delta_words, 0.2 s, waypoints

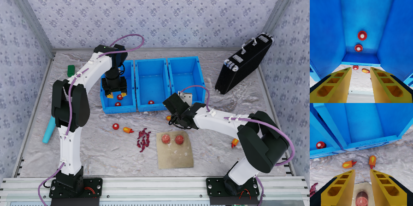R 119 862 457, 6 84 54, 100 -2 -9, 31. L -169 826 539, 1 100 -7, 99 1 17, 38. Camera 934, 0 86 52, 100 0 0

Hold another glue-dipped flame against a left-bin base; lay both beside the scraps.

R right 23 down 3 away 1 tipaway 1 cw 8 open 1 L left 8 down 15 away 7 tipnear 1 cw 5 tipleft 1 close 1
